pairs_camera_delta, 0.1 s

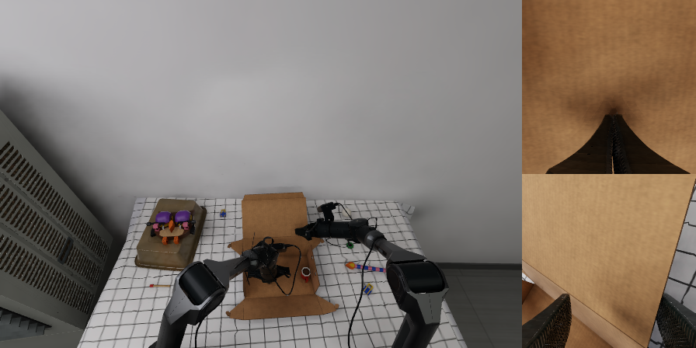R 164 210 930, -68 15 72, 72 -9 69, 60. L 33 390 899, 8 67 74, 100 -10 -3, 0. Camera 936, 0 -69 -73

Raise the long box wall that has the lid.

R: position x=-14 y=+29 z=-27 rotation rx=+3.4 ry=-3.2 rz=-9.3 grip=+1 | L: position x=-5 y=+19 z=+14 rotation rx=-1.0 ry=-1.0 rz=+0.5
